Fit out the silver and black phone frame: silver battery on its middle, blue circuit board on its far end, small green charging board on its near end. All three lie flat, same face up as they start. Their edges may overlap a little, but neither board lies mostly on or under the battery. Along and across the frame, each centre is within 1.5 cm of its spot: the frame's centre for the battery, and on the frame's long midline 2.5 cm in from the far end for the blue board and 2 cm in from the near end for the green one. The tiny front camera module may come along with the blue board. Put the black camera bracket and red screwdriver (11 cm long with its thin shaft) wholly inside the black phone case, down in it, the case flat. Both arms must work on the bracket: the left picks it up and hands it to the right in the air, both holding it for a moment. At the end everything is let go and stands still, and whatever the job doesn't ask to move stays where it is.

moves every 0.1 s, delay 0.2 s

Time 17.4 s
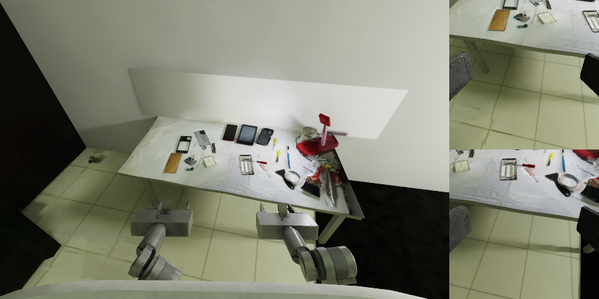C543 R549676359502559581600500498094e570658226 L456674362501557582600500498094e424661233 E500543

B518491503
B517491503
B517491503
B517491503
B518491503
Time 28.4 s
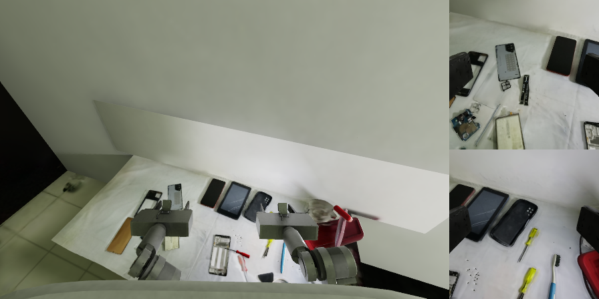C543 R548674358502559581600500498094e570656224 L456673360501557582600500498094e424659231 E500543

B517491503
B517491503
B517491504
B513493503
B509495502
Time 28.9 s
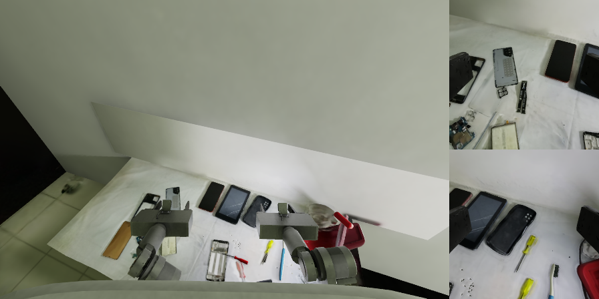C543 R548674356502559581600500498094e569656222 L455672358501557582600500498094e423659229 E500543

B504497501
hold
hold
hold
R496505497498496498460
R493510493495492496460
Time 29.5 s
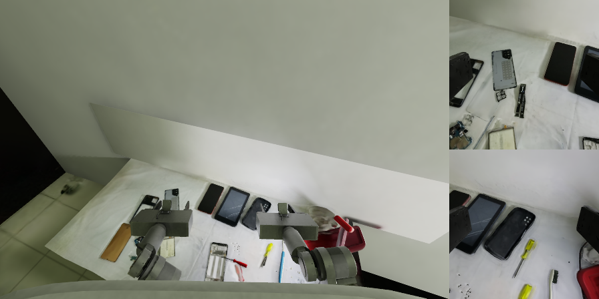C544 R550679356501559581600500499094e574662223 L457678357500557582600500500094e427665228 E500543

R487520485489485492460
R482528479485479489468e526509528
R479532476483476488482e525507536
R478534474481474486493
R476535473480473486500
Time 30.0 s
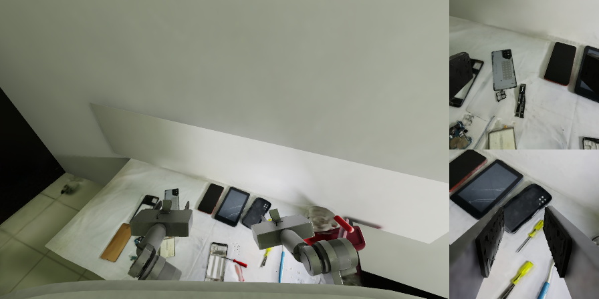C544 R542689348490573567596489526031e580664231 L457678357500557582600500500094e427665228 E500543

R476535473480473487500
R477533474480473487500
R477533474481473486500
R478529477483477488500
R481526479485480489500e490488537
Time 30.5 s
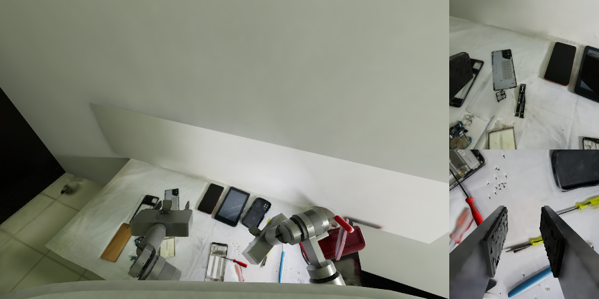C544 R531708333488595528566487574027e581663252 L457678357500557582600500500094e427665228 E500543

R484522484488483491500e492489532
R488519488490486493500
R493514493494492496500
R496510496497496498500
R498506498
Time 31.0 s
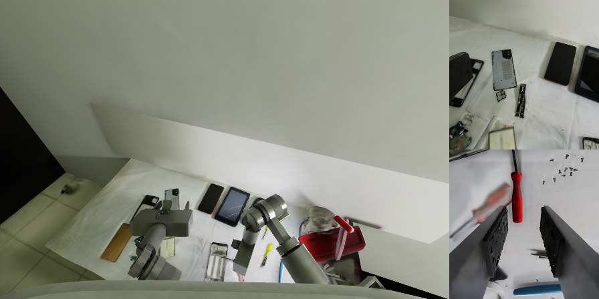C544 R523721324499600502538499593027e575658267 L457678357500557582600500500094e427665228 E500543

Re503500504
Re504500503
hold
hold
hold
